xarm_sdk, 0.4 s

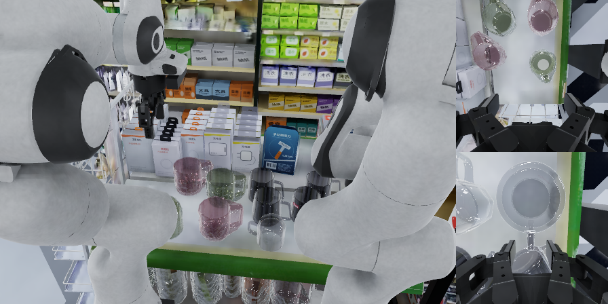R 304 -282 102, 1 0 -100, -100 4 -1, 41. L 336 233 328, 2 1 -100, -100 1 -2, 85. Camera -472 -45 838, 81 10 -58, 12 -99 0
right.set_servo_cartesian([303.5, -282.0, 101.6, -179.4, 0.2, -92.5])
right.set_gripper_position(406)
left.set_servo_cartesian([336.2, 233.5, 328.0, -178.6, 0.7, -90.8])
left.set_gripper_position(850)

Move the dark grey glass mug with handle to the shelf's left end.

right.set_servo_cartesian([303.6, -291.1, 81.5, -180.0, 0.2, -92.5])
right.set_gripper_position(407)
